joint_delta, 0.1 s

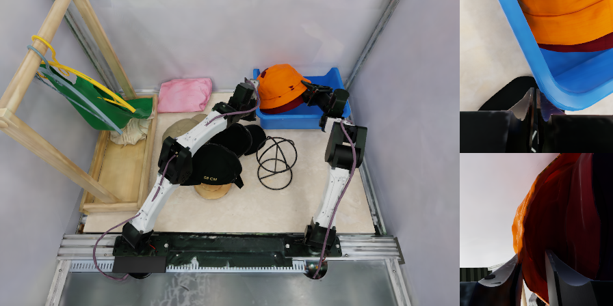R joints -14 138 92 40 -39 108, 636 -332 172, 91 41 -7, -21 32 -92, 24. L joints -40 148 140 -28 -3 -18, 528 -116 119, 66 -45 -59, -42 -88 20, 0. Camera -166 -38 983, 50 2 -87, 1 -100 -2

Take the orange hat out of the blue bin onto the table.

R483482503494528497499 L500495484510500501500
